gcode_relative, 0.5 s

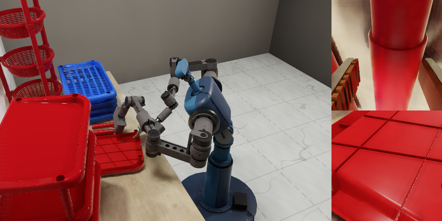R 480 201 91, 57 69 -44, 77 -64 0, 68. L 677 51 29, 42 -19 -89, -34 87 -34, 37. Base. Camera 84 1515 1232, 15 -81 -56, -98 -18 0

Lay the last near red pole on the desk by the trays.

T1 G91 G1 X0.0 Y0.0 Z0.0 A0.0 B0.0 C0.0 S68.0
T2 G91 G1 X-4.3 Y11.7 Z31.2 A0.0 B-0.2 C0.0 S43.5
